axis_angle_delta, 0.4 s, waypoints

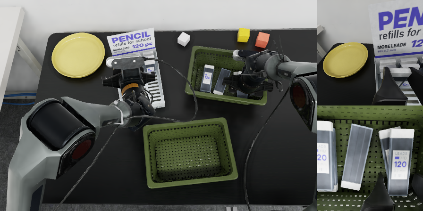R 417 -243 24, 19 -2 -98, -20 -98 -2, 49. L 459 112 132, 88 20 -42, 15 -98 -14, 31. Camera -3 0 847, 42 2 -91, -2 -100 -4

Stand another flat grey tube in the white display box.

right position: 0.0 0.0 0.0; rotation: 0.14 -0.73 0.67 0.1; gripper: 2.2
left position: -0.1 0.5 -0.3; rotation: -0.98 0.08 -0.17 3.9; gripper: 2.0
